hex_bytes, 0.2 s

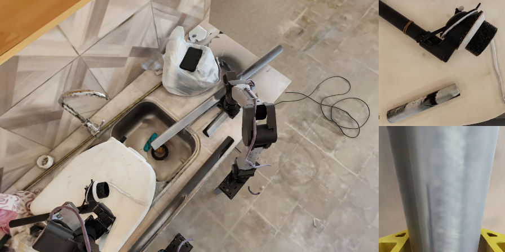R 182 1025 449, -2 100 0, 73 1 -68, 42. L -308 748 -39, -34 88 32, 70 1 72, 94. Camera 1071, 0 94 34, 100 0 0

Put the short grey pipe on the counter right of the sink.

8008008307FA8047F9FFF800800800800800800000
